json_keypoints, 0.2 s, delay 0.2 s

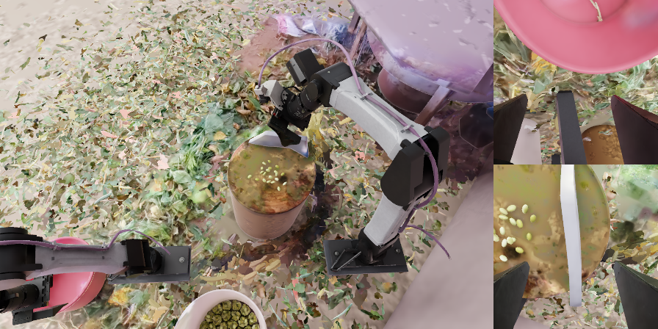R 325 -95 462, 15 44 -89, 93 -37 -2, 87. L -56 599 218, 18 3 -98, 97 14 18, 87. Camera -139 38 1141, 47 -1 -88, -4 -100 0
{"right": {"points": [306.3, -147.9, 568.2, 275.1, -75.7, 462.9, 374.7, -114.9, 460.9]}, "left": {"points": [-76.7, 595.3, 336.4, -3.5, 606.6, 227.9, -107.7, 591.4, 208.8]}}

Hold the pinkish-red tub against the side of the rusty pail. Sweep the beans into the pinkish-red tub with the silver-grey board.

{"right": {"points": [310.9, -137.2, 569.1, 277.1, -64.4, 465.0, 379.1, -96.9, 464.3]}, "left": {"points": [-129.3, 617.2, 295.0, -56.7, 641.5, 188.2, -155.2, 605.7, 166.7]}}
